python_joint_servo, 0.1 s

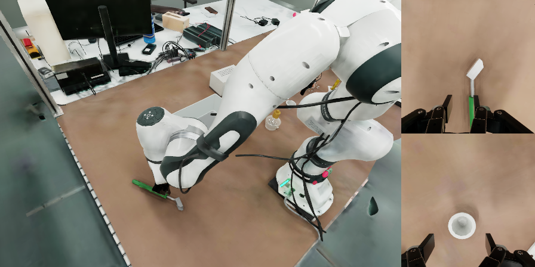R joints 75 46 -13 -81 13 125 82, 298 136 91, 1 -1 -100, -39 -92 0, 77. L joints -87 -19 146 -132 21 141 -161, 256 958 73, -10 -6 -99, -41 91 -1, 36. Camera -57 1133 788, 48 -45 -76, -62 -78 7
right.servo_j([1.302, 0.805, -0.226, -1.406, 0.231, 2.179, 1.433])
right.gripper.move(0.077)
left.servo_j([-1.522, -0.331, 2.550, -2.312, 0.361, 2.466, -2.806])
left.gripper.move(0.036)

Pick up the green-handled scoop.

right.gripper.move(0.078)
left.servo_j([-1.510, -0.323, 2.531, -2.259, 0.319, 2.468, -2.768])
left.gripper.move(0.035)
